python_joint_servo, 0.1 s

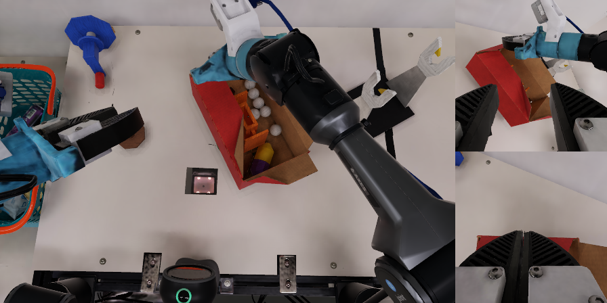R joints 31 105 -93 -2 43 7, 442 -16 185, 56 32 -77, 46 -89 -3, 0. L joints -12 55 -61 -45 51 5, 257 108 329, 61 -67 -43, -32 -70 64, 50. Camera 110 -32 700, 27 1 -96, 1 -100 -1
right.servo_j([0.544, 1.831, -1.628, -0.037, 0.759, 0.125])
right.gripper.move(0.000)
left.servo_j([-0.207, 0.957, -1.058, -0.778, 0.894, 0.087])
left.gripper.move(0.050)

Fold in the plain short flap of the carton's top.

right.servo_j([0.553, 1.734, -1.413, -0.044, 0.639, 0.146])
